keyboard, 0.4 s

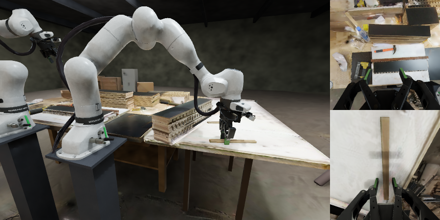R 302 348 669, -1 100 0, -1 0 -100, 48. L -824 -48 1169, 17 88 45, 94 -1 -33, 91. Camera 355, 0 27 96, 100 0 0

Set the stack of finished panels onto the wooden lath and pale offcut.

R> a27 r70 s18 i2 e10 j4 z26
